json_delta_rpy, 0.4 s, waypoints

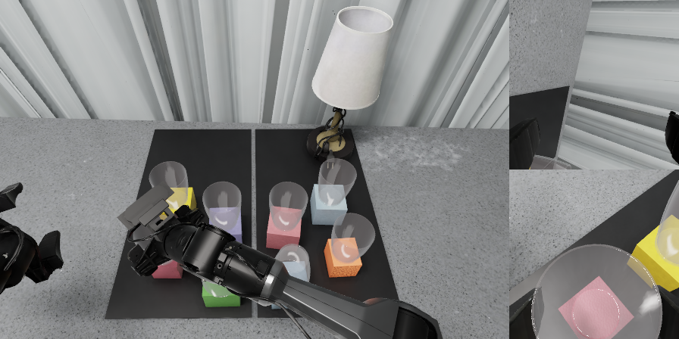R 271 191 137, 44 55 -70, 78 -63 0, 79. L 252 369 237, 92 21 -34, 28 25 93, 99. Camera -22 4 699, 63 1 -77, 1 -100 0

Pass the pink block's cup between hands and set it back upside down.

{"right": {"position": {"x": 1.2, "y": -3.3, "z": 28.0}, "rotation": {"roll": 4.1, "pitch": 4.5, "yaw": -3.7}, "grip": 0.69}, "left": {"position": {"x": -0.2, "y": 0.6, "z": -0.6}}}
